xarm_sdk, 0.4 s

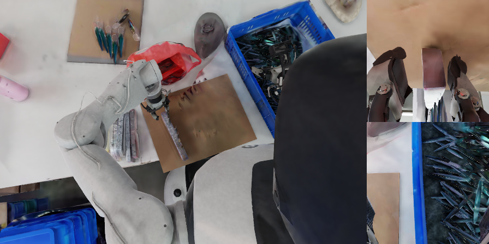R 456 -238 202, 81 13 -57, 16 -99 0, 120. L 368 208 44, -32 -8 -94, 31 -95 -2, 43. Camera 107 151 950, 22 -4 -98, -16 -99 0
right.set_servo_cartesian([455.6, -238.2, 202.1, -179.6, -55.1, 8.8])
right.set_gripper_position(850)
left.set_servo_cartesian([367.7, 207.9, 43.7, -178.8, 19.2, 18.2])
left.set_gripper_position(307)

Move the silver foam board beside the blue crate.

left.set_servo_cartesian([356.3, 199.8, 45.9, -178.8, 26.1, 17.4])
left.set_gripper_position(310)
